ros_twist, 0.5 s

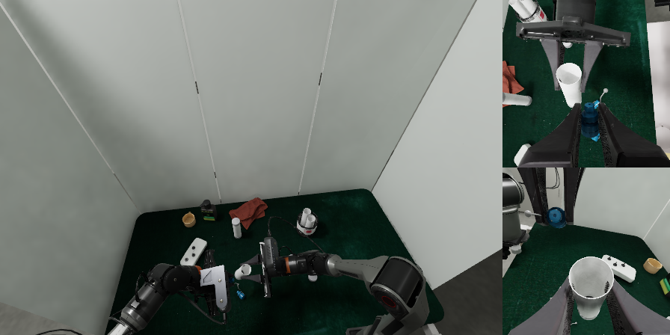R 206 58 206, 8 96 -28, 97 -1 25, 31. L 163 104 259, 22 -58 -78, -97 -8 -22, 17. Camera -80 37 975, 70 -4 -71, -8 -100 -3

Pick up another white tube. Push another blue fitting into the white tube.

right_twist: {linear: {x: -0.008, y: 0.019, z: 0.017}, angular: {x: 0.04, y: -0.07, z: 0.10}}
right_gripper: {position: 0.000}
left_twist: {linear: {x: 0.005, y: 0.003, z: 0.037}, angular: {x: -0.08, y: -0.10, z: -0.03}}
left_gripper: {position: 0.000}
